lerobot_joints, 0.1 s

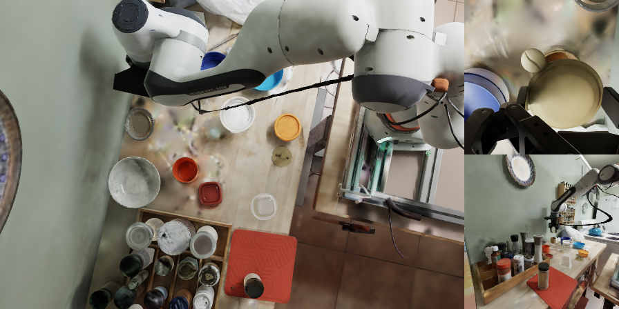R joints 16 24 -13 -104 7 128 89, 645 52 137, 1 1 -100, 100 0 1, 74. Camera 392 327 1178, 2 -10 -99, -98 -22 0
{"j1.pos": 16.4, "j2.pos": 23.5, "j3.pos": -13.1, "j4.pos": -103.7, "j5.pos": 7.4, "j6.pos": 128.0, "j7.pos": 89.2, "grip.pos": 84}

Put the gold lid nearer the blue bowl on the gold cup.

{"j1.pos": 16.4, "j2.pos": 25.2, "j3.pos": -13.5, "j4.pos": -102.0, "j5.pos": 7.3, "j6.pos": 127.3, "j7.pos": 89.0, "grip.pos": 70}
